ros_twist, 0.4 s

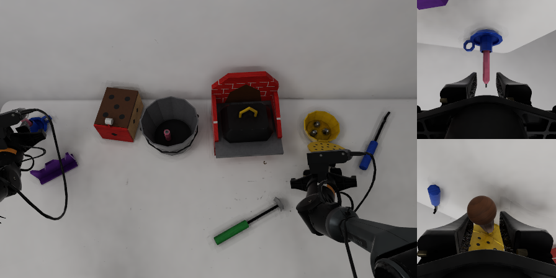R 414 -295 32, 64 -39 -66, 10 90 -43, 34. L 503 472 102, 81 32 -49, -36 93 0, 32. Camera 143 -3 776, 44 0 -90, 0 -100 0

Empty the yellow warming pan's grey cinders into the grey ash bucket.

right_twist: {linear: {x: 0.000, y: 0.000, z: 0.001}, angular: {x: 0.01, y: 0.00, z: 0.01}}
right_gripper: {position: 0.000}
left_twist: {linear: {x: 0.000, y: 0.000, z: 0.000}, angular: {x: 0.00, y: 0.00, z: 0.00}}
left_gripper: {position: 0.032}
